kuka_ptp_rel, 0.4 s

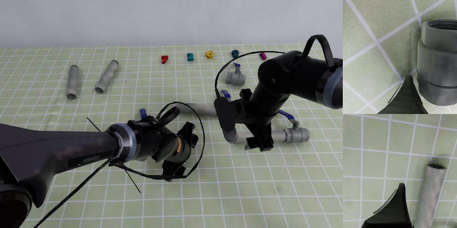R joints 24 103 -72 1 59 -73, 324 -137 100, 15 3 -99, 98 13 15, 69. L joints -45 106 -60 4 21 -108, 304 7 25, 28 -28 -92, 81 -45 39, 55. Camera 32 38 551, 62 0 -78, -2 -100 -2

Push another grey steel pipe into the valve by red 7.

R: GRIP(69.7)
L: PTP_REL {A1 0.23, A2 -4.10, A3 0.30, A4 0.23, A5 3.84, A6 1.04}
L: GRIP(55.2)
